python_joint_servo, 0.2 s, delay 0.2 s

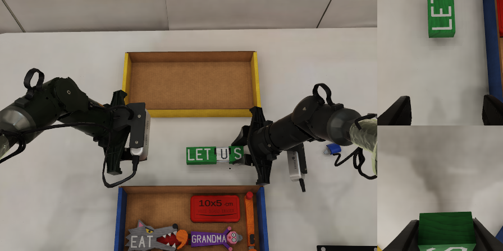R joints 19 106 -47 49 36 66, 271 -105 52, 2 51 -86, -100 -2 -4, 35. L joints -20 97 -56 -38 50 95, 266 102 133, 1 -49 -87, -100 -1 -1, 56. Camera -9 -11 857, 40 2 -92, 0 -100 -2
right.servo_j([0.333, 1.849, -0.821, 0.854, 0.632, 1.144])
right.gripper.move(0.035)
left.servo_j([-0.341, 1.693, -0.973, -0.667, 0.880, 1.665])
left.gripper.move(0.056)

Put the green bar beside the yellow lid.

right.servo_j([0.328, 1.864, -0.815, 0.888, 0.668, 1.159])
right.gripper.move(0.000)
left.servo_j([-0.344, 1.697, -0.975, -0.674, 0.884, 1.671])
left.gripper.move(0.055)
